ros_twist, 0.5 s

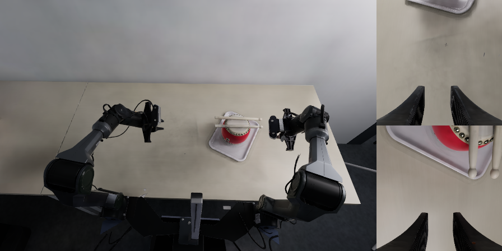R 288 -358 195, 29 8 -95, 96 -1 29, 25. L 307 143 194, 35 -55 -76, -92 -6 -38, 26. Camera -160 -6 917, 54 3 -84, 5 -100 -1

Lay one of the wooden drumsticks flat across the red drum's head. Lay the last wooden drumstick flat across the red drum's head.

finished: true
